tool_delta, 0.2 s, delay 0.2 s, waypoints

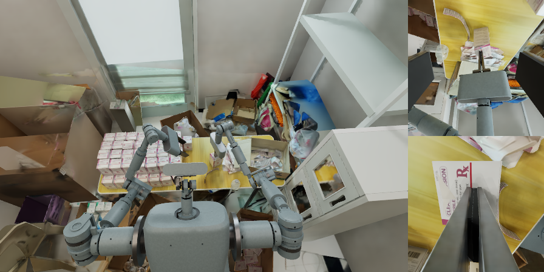R 102 1281 692, 1 100 0, 43 0 -90, 0. L -102 1073 620, 51 85 13, -23 -1 97, 82. Camera 1415, 1 83 55, 100 -1 0

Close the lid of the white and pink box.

R500502509500501502500 L500500500501500499500
